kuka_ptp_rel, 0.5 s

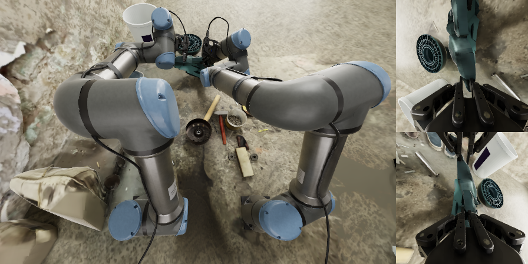R joints -69 -127 -86 -18 108 -64, 786 -9 160, 45 50 -74, 88 -12 46, 9. L joints -88 -123 -81 -41 90 98, 800 158 175, 44 2 -90, -89 12 -43, 18. Camera 77 14 769, 40 0 -92, 0 -100 0

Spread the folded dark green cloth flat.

R: PTP_REL {A1 1.78, A2 1.51, A3 -6.98, A4 7.74, A5 -3.05, A6 3.10}
R: GRIP(0.3)
L: PTP_REL {A1 0.22, A2 1.97, A3 -5.56, A4 4.32, A5 -0.24, A6 1.99}
L: GRIP(0.0)
